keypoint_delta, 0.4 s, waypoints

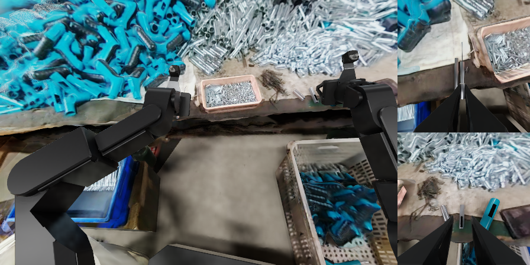R 366 482 423, -4 63 77, 100 -1 5, 34. L -102 491 386, 10 85 53, 99 -1 -16, 9. Camera 1149, -7 86 50, 100 8 0

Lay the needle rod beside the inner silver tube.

R501509500495501498504501499 L498507499493501500510501497
